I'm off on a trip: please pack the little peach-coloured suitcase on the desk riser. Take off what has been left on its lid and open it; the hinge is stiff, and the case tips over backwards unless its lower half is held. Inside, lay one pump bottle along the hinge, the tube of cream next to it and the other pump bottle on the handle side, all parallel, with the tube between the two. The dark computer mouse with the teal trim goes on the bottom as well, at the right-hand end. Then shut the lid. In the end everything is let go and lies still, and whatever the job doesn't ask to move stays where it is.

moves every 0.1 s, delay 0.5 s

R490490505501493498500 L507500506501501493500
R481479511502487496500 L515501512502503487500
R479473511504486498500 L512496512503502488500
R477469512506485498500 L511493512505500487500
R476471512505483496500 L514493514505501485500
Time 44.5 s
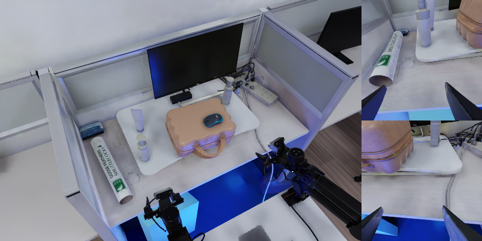C551 R604763416444536575582512555088 L478762358456527586590506544088

R480474510505486497500 L512494512504501487500
R480475510505485497500 L512493513505500487500
R478474511503484496500 L515494515505501484500
R481478509503486497500 L512493513504501487500
R481479507503485496500 L512493513505501486490
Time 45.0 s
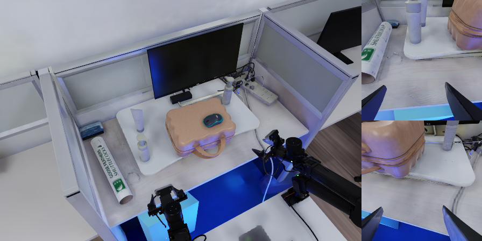C551 R595756422433541562570507571088 L485764363468535588591487539088

R478478509502484494500 L516494516505502484490
R481480508503486496500 L514494513504502487494
R481482507502485496500 L514492514505502486490
R478480508502483495500 L517493516505503484490
R482481506502486496500 L515494514504502487494
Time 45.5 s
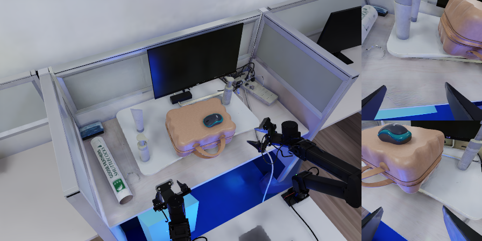C551 R586745427423543548553501584088 L491764368477539589587467536084

R480483504502485496500 L515492514505502486489
R476481506501483495500 L516493516505502484490
R480484505501486496500 L514493514504502487494
R480485503501485495500 L515492515505502486490
R475483504501482495500 L517493517505503483490
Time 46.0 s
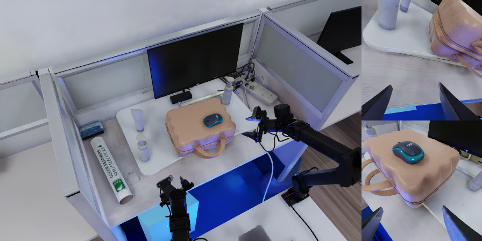C551 R576735432417547532533494594088 L498765374490540591579447532069

R480486502501486496500 L514493513504503487494
R480488501500485496500 L516491514505503486489
R475484504500482495500 L519492517505503483490
R481489501500486496500 L514493513504502487494
R483494497500485496500 L515491514505502486495
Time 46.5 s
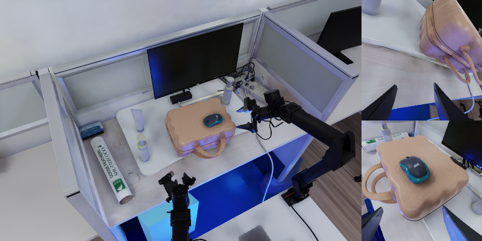C551 R565727437416553513510490599088 L505765380502539592565430528051

R478491500500482495500 L518493517505503483500
R476498499500478494500 L522492520505504479500
R480508494499477493500 L523490521506504478500
R490508492499485495500 L515490513505502486500
R498503491498493498500 L513491511505502487500
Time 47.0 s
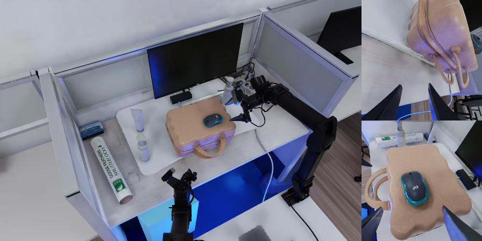C551 R555721440419558497488489599088 L511765385513535593550417524039

R502496493 L513492512504502487500
R501496495 L514493512504502487500
R501497496 L510492508504501491500
R501496496 L508494507503501493500
R500496496 L507494507503501493500
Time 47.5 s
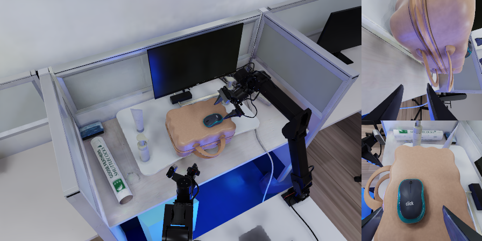C551 R546723441427565478463490592088 L519765392525526593527406519036

R500497498 L508495506503502493500
R500498499 L508495506503502493500
L508495506502502493500
L507495506502501493500
L506495504502501495500
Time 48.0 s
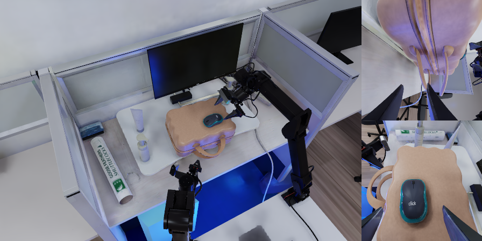C551 R546723440427565477462491592088 L524764396530520593514402516036

L504495502502501497500
L502496501
L502497501
L501497501
L501497501
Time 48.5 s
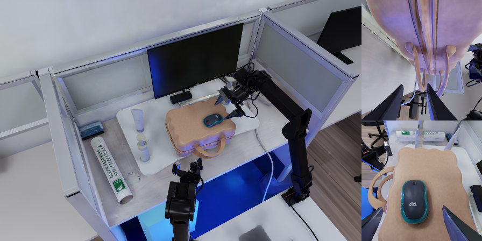C551 R546723440427564477462491592088 L527764399534516593505401515036

L501498500
hold
hold
hold
hold
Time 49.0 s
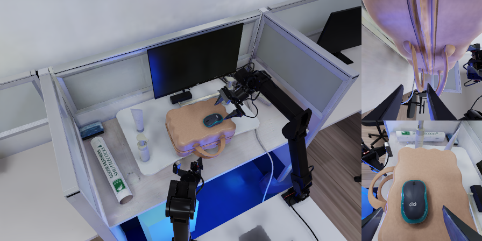C551 R546723440427564477462491592088 L527764399534514593504401514036

R494513498500498500500
R488527496500496500500
R489523497501497500500
R489518499
R490519500
R491518500
R493513501
